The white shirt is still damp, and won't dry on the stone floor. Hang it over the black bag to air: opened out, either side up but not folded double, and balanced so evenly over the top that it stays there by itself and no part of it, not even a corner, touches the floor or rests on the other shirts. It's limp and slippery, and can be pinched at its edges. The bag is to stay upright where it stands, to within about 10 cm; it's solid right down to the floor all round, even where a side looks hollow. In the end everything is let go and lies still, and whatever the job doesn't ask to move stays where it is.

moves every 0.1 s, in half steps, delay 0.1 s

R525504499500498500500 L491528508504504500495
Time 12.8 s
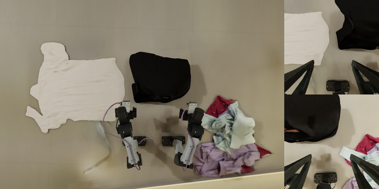C587 R585818238503589546600499496090 L476817239498588547600502501090

R551508500501496497500 L482554516509510499495
R566510500501494497500 L476572519512512497500
R565512503501488497500 L476566531521518497494
R563510504503484498500 L480556540528520500494
R561506505505482497500 L480550545531522500500
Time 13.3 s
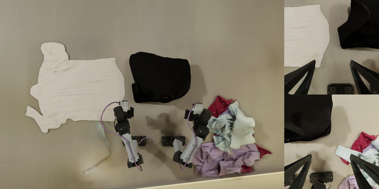C587 R597820236505590544600497493090 L472832240501588547600500499082

R564502501509482495500 L481550546532524499494
R566500500510480494500 L482552548532524499494
R567498499512482493500 L484552547531524500500
R570498495514480492500 L488552549531524500494
R572496492515480491500 L486558550529522499494
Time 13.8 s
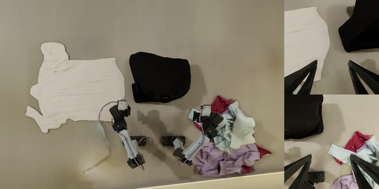C587 R612823232505590544600496496090 L468848244507583555599499489073

R573494489515482491500 L487558548529522499500
R570492484517482490500 L488554547528522500500
R570490481518482487500 L490548546528520500500
R568486478518482487500 L490544546528520500500
R568488473518482484500 L493542542526518501494
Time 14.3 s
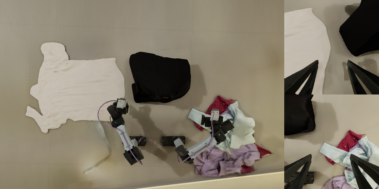C587 R627826225507587549600493499090 L466863250515577562598498480069

R567488471517484482500 L493540539523516500494
R563488469517484482500 L497536537523516500500
R561488466517484482500 L496532533521512499500
R561490461517486482500 L497530530518510499500
R557486463516486481500 L498524527516510500500
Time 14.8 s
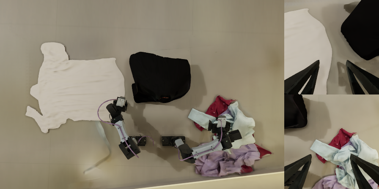C587 R641827215512583554599485501090 L464874254519572566596499473064

R539484479514488485500 L499514522513508499500
R531482486512488486500 L500510516512506500500
R528484488513488487500 L502510511509506499500
R528484485512490488500 L503512510506506499500
R527486486512492488500 L506514506505506497500
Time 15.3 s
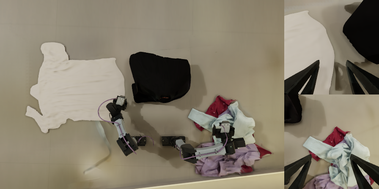C587 R649827208516580558598478502090 L463878258519570569596501472064

R521486492510492489500 L506512506505504497500
R517484497511494491500 L508510505505504497500
R517486497510494494500 L508510505504504495500
R517488497510494494500 L509510504502504496500
R517488497509494495500 L509510504502506496500
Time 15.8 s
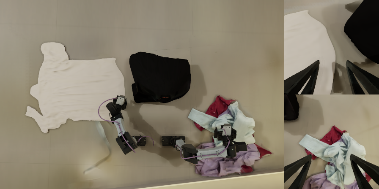C587 R652827204519578559597475503090 L463880259519569570596502472064

R515486498509496495500 L508510502502506496500
R510484501509496495500 L508508502501504495500
R506484506510496497500 L510504501502504496500
R504486507508496498500 L510502501502504496500
R502486508508496498500 L510502501502504496500
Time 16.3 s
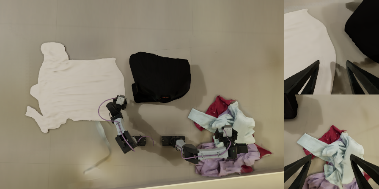C587 R654827203520577560596473503090 L463881259519569570596502472064

R502486508508496498500 L509502499502504496500
R504486507508496498500 L509502499501504495500
R504488507506498499500 L509502499
R500494504 L504502500
R498498504
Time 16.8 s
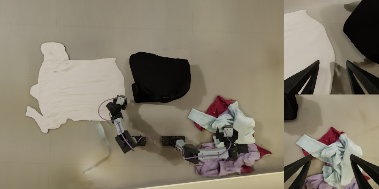C587 R655826203520575563596471504090 L464881259521568570595501470064

hold
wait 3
L499506498
L498510497
L497516495501500502500
L497514495
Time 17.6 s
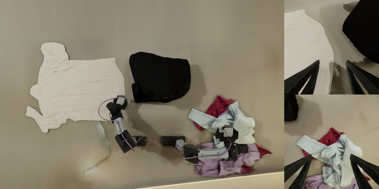C587 R654825204520575563596471504090 L464882259522568570595500469064

L496514498
L494514501
L494514501
L494514501
L494514501
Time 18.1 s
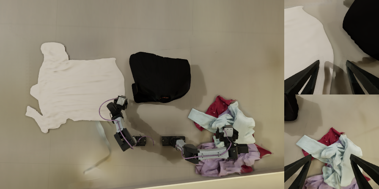C587 R654825204520575563596471504090 L464886258523568569595500469064

L494512501
L493514500
L495514499
L494512501
L496514500
